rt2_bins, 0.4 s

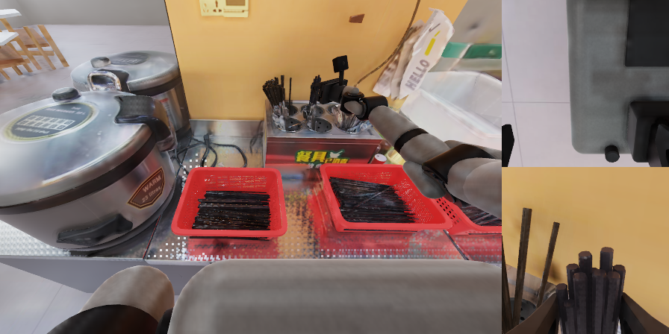R 782 -194 317, 89 43 -14, 44 -90 3, 36. L 99 193 -263, 10 0 -100, -1 -100 0, 89. Base. Camera 64 59 609, 70 0 -71, 0 -100 0

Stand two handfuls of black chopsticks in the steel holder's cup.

0 128 127 126 128 129 128 255 128 128 128 128 128 128 3 128 128 128
